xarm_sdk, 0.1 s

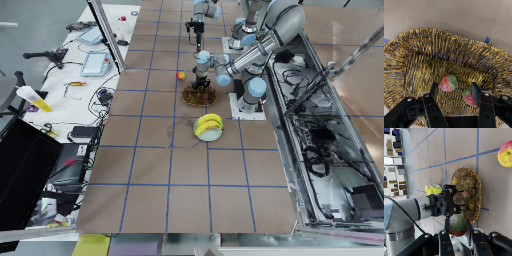R 386 79 273, -2 80 -60, -2 -60 -80, 27. L 363 276 62, 0 0 -100, -96 -27 0, 58. Camera 454 1131 1030, -3 -48 -88, -100 -1 4
right.set_servo_cartesian([386.2, 78.8, 273.0, -126.6, 1.6, 0.3])
right.set_gripper_position(262)
left.set_servo_cartesian([363.3, 275.8, 62.3, 179.9, 0.0, -74.5])
left.set_gripper_position(561)

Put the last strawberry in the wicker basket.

right.set_servo_cartesian([396.1, 72.5, 281.9, -125.1, -0.1, 0.4])
right.set_gripper_position(0)
left.set_servo_cartesian([363.4, 275.8, 62.6, 180.0, 0.0, -74.5])
left.set_gripper_position(563)
